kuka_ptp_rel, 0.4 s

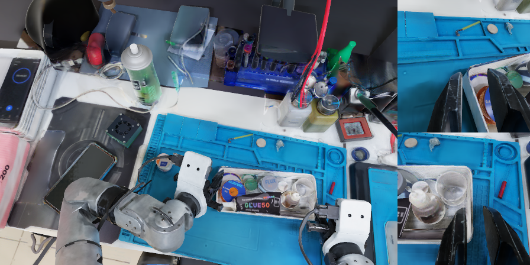R joints 32 -62 -47 -50 103 53 -29, 219 -237 65, 76 6 -65, 8 -100 0, 15. L joints -55 38 -56 -51 -105 9 92, 250 -12 71, 74 -37 -56, -25 -93 28, 21. Camera 110 -2 620, 38 7 -92, 17 -98 0

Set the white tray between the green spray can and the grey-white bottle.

R: PTP_REL {A1 -0.22, A2 0.08, A3 0.51, A4 0.15, A5 -0.55, A6 -0.09, A7 0.14}
R: GRIP(13.8)
L: PTP_REL {A1 0.11, A2 0.14, A3 -0.04, A4 0.08, A5 0.13, A6 -0.14, A7 -0.13}
L: GRIP(20.3)
